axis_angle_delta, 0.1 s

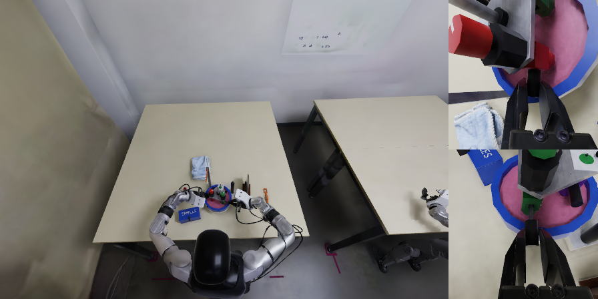R 313 -71 107, 25 80 -55, 96 -29 1, 13. L 355 75 104, 29 -72 -63, -74 25 -63, 13. Camera -65 -41 1072, 62 1 -79, 0 -100 -2

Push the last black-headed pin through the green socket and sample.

right position: 0.2 0.8 -0.1; rotation: -0.09 0.99 0.05 0.3; gripper: 0.0
left gripper: 0.0
